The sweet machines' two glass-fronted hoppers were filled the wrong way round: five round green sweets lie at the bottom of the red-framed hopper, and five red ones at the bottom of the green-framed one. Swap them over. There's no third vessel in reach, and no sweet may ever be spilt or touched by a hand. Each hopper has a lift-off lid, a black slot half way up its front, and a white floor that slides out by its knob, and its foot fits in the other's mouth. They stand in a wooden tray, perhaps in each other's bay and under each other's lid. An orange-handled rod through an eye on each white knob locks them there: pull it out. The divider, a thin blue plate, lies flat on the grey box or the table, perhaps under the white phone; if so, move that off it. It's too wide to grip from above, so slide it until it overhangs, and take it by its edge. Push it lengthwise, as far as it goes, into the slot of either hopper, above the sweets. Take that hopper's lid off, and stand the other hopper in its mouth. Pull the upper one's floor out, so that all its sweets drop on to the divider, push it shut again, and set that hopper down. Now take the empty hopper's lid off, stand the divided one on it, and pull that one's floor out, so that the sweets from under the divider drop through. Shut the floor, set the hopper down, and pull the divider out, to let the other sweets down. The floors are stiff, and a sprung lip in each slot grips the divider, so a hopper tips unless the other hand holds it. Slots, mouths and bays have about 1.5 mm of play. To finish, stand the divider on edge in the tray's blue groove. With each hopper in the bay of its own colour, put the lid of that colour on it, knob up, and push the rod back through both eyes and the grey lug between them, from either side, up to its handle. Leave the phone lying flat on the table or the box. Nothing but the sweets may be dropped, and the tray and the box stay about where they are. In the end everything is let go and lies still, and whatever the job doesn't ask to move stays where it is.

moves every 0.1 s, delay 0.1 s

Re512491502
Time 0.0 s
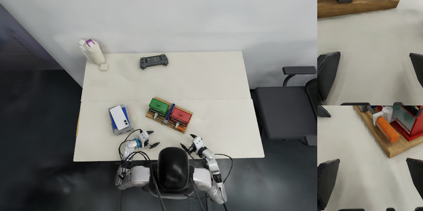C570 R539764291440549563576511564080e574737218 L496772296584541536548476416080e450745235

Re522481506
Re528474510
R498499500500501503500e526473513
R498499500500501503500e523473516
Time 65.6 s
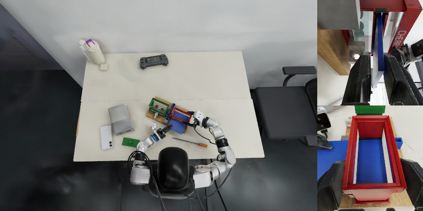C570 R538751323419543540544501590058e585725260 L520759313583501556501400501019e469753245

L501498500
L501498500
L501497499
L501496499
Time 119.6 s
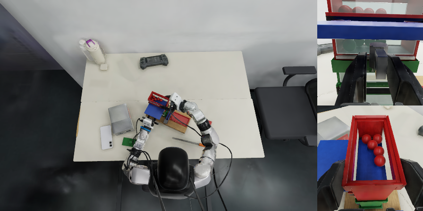C570 R504728339418541540544501590058e565716284 L495743333542484589590498457018e457749251

R500504499 L494496481
R500504499 L494496481
R500504499 L494496481
R500504499 L497496488
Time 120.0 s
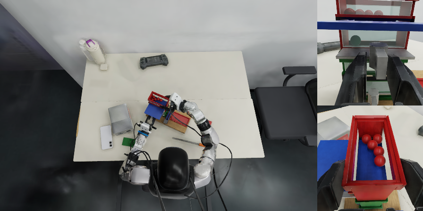C570 R504728339418541540544501590058e564716284 L492743327542484589590498457018e454748245

R500504499 L500496495
R500504499 L501496499
R500504499 L501496499
R500504499 L504497506
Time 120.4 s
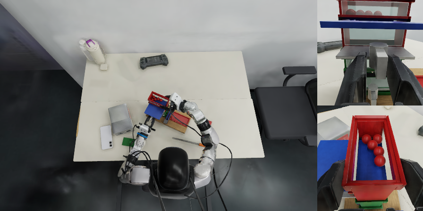C570 R504728339418541540544501590058e564716284 L491743325542484589590498457018e453747243

R500504499 L507497513
R500504498 L509497518
R500504499 L510497519
R500504498 L509497517
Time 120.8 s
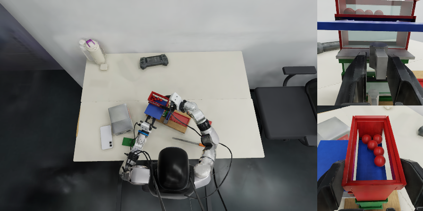C570 R504728339418541540544501590058e564716284 L493743329542484589590498457018e455748246

R500504498 L509497516
R500504498 L508498513
R500504498 L507497511
R500504498 L505497506
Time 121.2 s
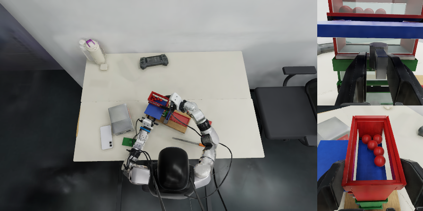C570 R504728339418541540544501590058e564716284 L495743334542484589590498457018e457748251

R500504498 L503497503
R500504499 L503497502501500500517
R500503499 L503497502501500500517
R501504499 L503497502501500500513
